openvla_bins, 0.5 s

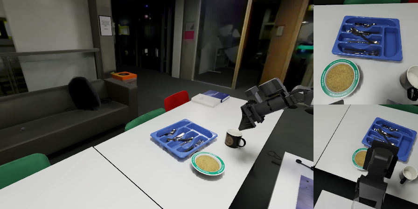R 407 100 777, -57 41 72, 68 -26 69, 73. Camera 637, 2 -92 -39

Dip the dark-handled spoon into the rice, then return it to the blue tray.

98 116 149 134 105 112 252
